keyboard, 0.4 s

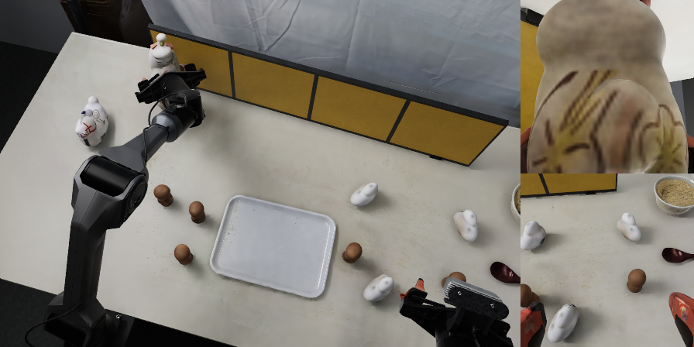R 317 757 132, 30 66 69, 93 -2 -38, 99. L -229 865 671, -38 51 77, -90 -2 -44, 84. Camera 985, 0 90 43, 100 0 0

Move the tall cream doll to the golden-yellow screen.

L> f8 x41
